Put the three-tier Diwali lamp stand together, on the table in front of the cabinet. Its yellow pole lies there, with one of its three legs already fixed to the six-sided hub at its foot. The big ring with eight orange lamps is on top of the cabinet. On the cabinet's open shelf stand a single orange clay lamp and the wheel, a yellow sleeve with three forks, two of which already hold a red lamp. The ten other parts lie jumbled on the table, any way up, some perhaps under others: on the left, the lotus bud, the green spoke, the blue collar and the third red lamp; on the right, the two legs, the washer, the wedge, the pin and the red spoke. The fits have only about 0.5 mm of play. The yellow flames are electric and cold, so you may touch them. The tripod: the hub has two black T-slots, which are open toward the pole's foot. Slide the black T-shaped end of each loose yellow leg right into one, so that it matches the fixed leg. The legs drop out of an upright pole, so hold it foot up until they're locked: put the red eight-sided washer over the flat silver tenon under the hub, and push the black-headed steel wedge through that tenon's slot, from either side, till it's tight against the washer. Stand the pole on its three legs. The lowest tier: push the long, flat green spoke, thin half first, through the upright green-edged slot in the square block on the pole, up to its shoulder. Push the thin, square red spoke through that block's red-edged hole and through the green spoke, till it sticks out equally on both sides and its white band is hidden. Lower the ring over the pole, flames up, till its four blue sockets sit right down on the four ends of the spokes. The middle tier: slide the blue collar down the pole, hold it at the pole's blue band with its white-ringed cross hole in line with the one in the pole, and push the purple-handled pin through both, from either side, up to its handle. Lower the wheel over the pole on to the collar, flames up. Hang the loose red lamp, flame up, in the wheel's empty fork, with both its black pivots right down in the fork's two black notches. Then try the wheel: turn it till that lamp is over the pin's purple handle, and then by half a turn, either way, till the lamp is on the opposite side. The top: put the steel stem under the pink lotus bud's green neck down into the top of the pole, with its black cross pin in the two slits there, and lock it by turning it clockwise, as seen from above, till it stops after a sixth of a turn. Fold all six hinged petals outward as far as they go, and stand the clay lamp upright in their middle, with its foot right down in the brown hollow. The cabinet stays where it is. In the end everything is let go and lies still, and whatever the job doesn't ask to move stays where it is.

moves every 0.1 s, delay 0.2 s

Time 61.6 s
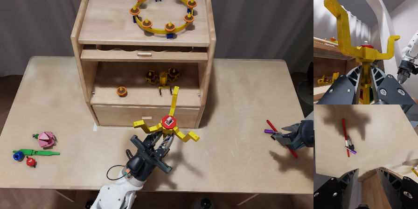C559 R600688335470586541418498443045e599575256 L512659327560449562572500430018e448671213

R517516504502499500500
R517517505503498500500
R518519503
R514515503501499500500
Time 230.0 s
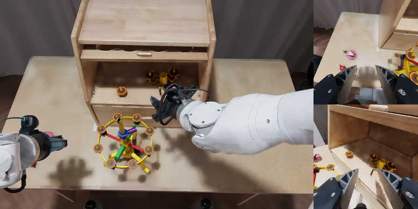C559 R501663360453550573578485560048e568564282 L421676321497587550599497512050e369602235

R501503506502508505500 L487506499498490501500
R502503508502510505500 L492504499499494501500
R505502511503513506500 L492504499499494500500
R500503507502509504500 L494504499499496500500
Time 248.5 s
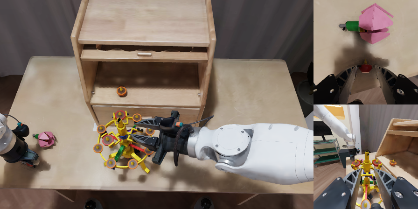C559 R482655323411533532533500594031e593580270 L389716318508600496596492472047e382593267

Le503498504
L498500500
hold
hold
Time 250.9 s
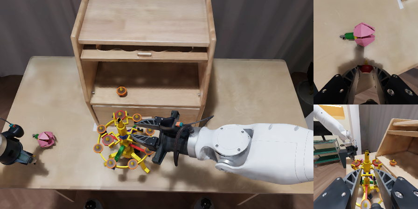C559 R482655323411533532533500594031e593580270 L392709318519597514591488461030e375591254

L512499499515507490490
L512500499514507490490
L511500498514507491490
L510500498514507491490
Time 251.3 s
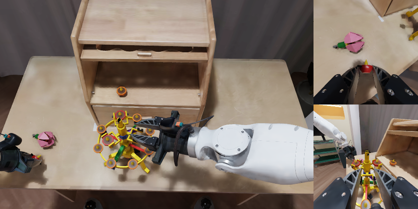C559 R482655323411533532533500594031e593580270 L397709318535588531584485448030e371595243

L510501497514507491490
L508501498514507491490
L508501498514507491490
L508501498514507492490
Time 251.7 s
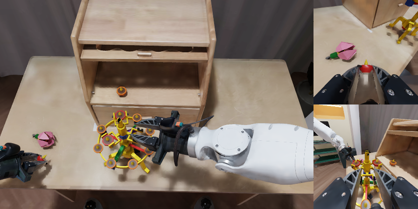C559 R482655323411533532533500594031e593580270 L403708318551573545575487435030e370599239

L509501498513507491490
L509501498513508491490
L508503498513508492490
L507504498513507493490
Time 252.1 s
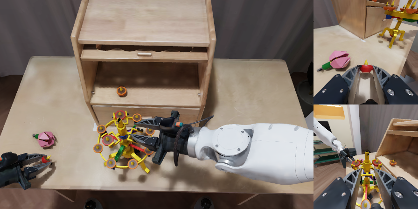C559 R482655323411533532533500594031e593580270 L407707318566554553566492425030e371603246

L504507499508504496490e505522506
L501510500503502498490e502518499
L500507501503501499490
L500506501503500499490
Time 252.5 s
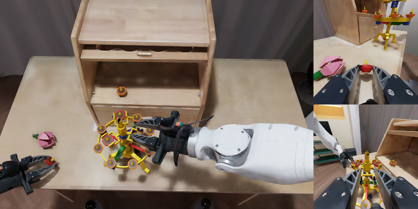C559 R482655323411533532533500594031e593580270 L410709317575540554559498419030e374611252

L500506501
L500508500
L500506500e499509493
L500503500e498506491
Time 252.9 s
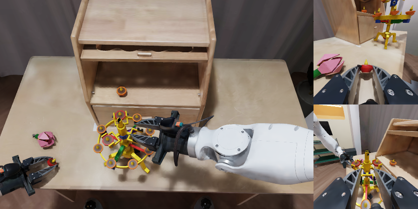C559 R482655323411533532533500594031e593580270 L411712317575537555559499419030e375615253

L498499502
hold
hold
hold
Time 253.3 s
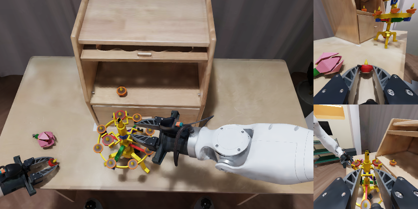C559 R482655323411533532533500594031e593580270 L411713318575537555559499419030e375617252

L499501500
L499502500
L500503500
L501504500
L500503500e499506494
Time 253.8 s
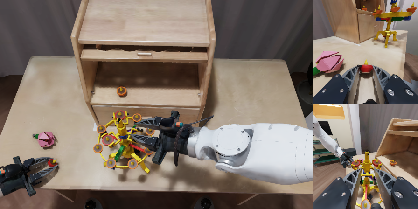C559 R482655323411533532533500594031e593580270 L410714317575537554559499419030e375617252

L500502501e498506492
L499500502
hold
hold
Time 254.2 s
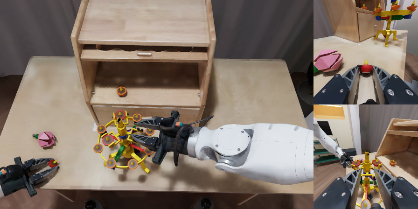C559 R482655323411533532533500594031e593580270 L411715317575537554559499419030e375619250

hold
L500500500500500500518
L500500500500500500518
L500500500500500500514
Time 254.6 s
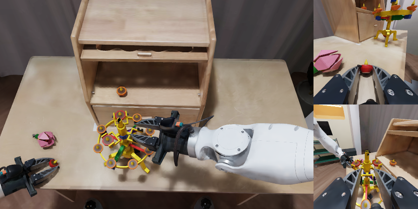C559 R482655323411533532533500594031e593580270 L411715317575537554559499419031e375619250

hold
hold
hold
hold
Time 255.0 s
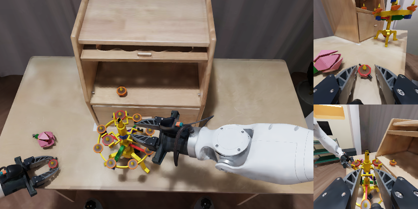C559 R482655323411533532533500594031e593580270 L411715317575537554559499419047e375619250

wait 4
L496498498
L493496495
L486493491
L482490488
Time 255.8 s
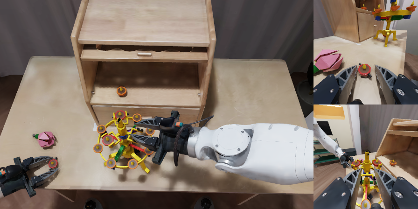C559 R482655323411533532533500594031e593580270 L410715317575537554559499419047e375619250

L484490491500502503528
L488491495499505506528e493490484
L497492500499508509515e494489486
L501493505499509512500
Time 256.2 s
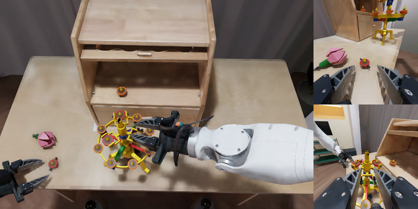C559 R482655323411533532533500594031e593580270 L403712312575541551556500417067e373616245

L505492508499510512500
L505492507499511513500
L504493507499511513500
L505492507499511512500
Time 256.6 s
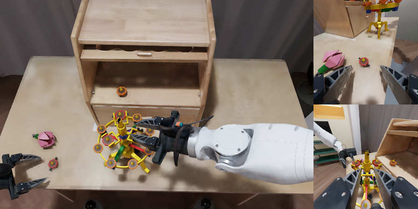C559 R482655323411533532533500594031e593580270 L403711312573557538543506410075e371611241

L505493505498511513500
L506492506499511513500
L506492506499512512500
L506493505498512513500
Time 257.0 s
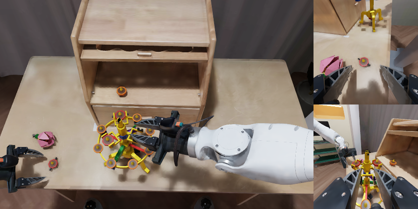C559 R482655323411533532533500594031e593580270 L403709313565572525525510404075e370607241

L506494506498511513500
L507493506499512512500
L506494505498512513500
L506494505498512513500
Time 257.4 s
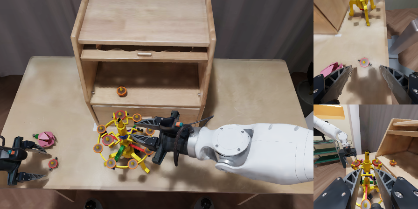C559 R482655323411533532533500594031e593580270 L404707315552585512507510401075e371606243

L506493505498512513500
L505494505498511513500
L506494505499511513500e505502513
L506495504498512513500e505503514
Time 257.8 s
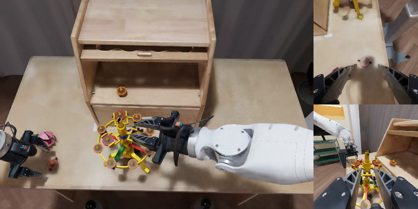C559 R482655323411533532533500594031e593580270 L405706316532595500486505401075e372604249

L507496503498509508500
L505497503499505505500
L501498501500502503500
L502499500
